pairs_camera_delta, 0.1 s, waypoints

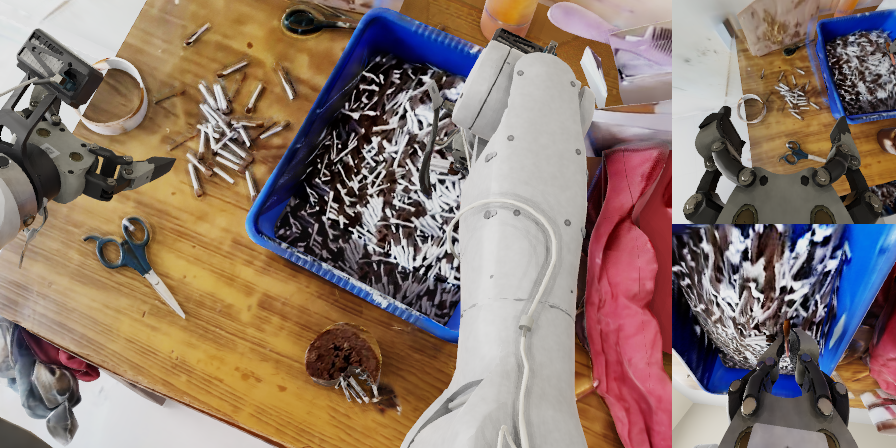R 154 -58 1004, -1 15 99, 90 43 -6, 6. L -213 -99 908, 48 -46 75, 81 56 -17, 121. Camera 1008, 0 -31 -95

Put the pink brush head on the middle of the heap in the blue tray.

R: position x=-2 y=-1 z=+4 rotation rx=+0.2 ry=+0.0 rz=+0.1 grip=-6
